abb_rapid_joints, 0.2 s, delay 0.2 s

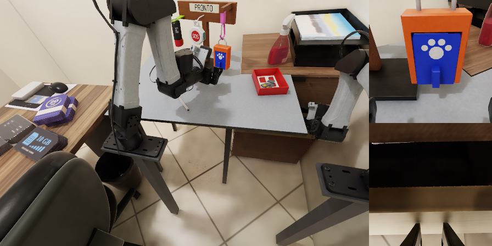R joints -2 174 62 75 -4 -3, 435 -318 -239, 79 3 -61, 4 -100 0, 20. L joints -25 119 27 81 -2 1, 399 130 67, 90 -38 -20, -40 -92 -2, 98. Camera -241 4 438, 62 29 -73, 28 -95 -14
T_ROB_R: MoveAbsJ [-2.4,174.2,61.7,74.8,-3.8,-3.2], vmax, fine, tool0;
T_ROB_R: g_MoveTo 20.1;
T_ROB_L: MoveAbsJ [-25.0,119.4,27.3,80.7,-1.8,1.0], vmax, fine, tool0;
T_ROB_L: g_MoveTo 97.8;

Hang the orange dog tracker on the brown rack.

T_ROB_R: MoveAbsJ [-2.1,178.0,69.7,74.4,-3.3,-2.5], vmax, fine, tool0;
T_ROB_R: g_MoveTo 19.6;
T_ROB_L: g_MoveTo 98.2;
